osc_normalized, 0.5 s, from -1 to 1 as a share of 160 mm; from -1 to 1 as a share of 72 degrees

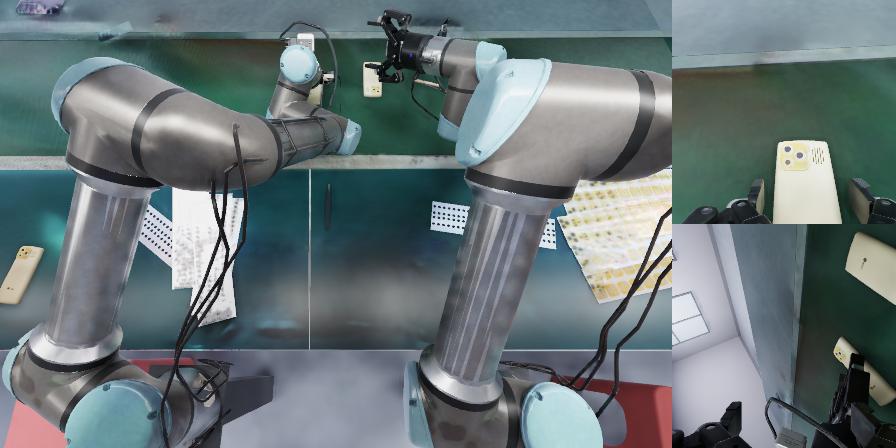R 805 -71 178, 58 75 -32, -50 2 -87, 88. L 861 78 14, 65 -3 -76, -4 -100 0, 72. Camera 76 0 769, 39 1 -92, 1 -100 -1

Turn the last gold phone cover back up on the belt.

[-0.001, 0.002, -0.002, 0.000, 0.000, 0.000, -1.00, -0.006, 0.001, 0.115, -0.001, 0.005, 0.000, -1.00]
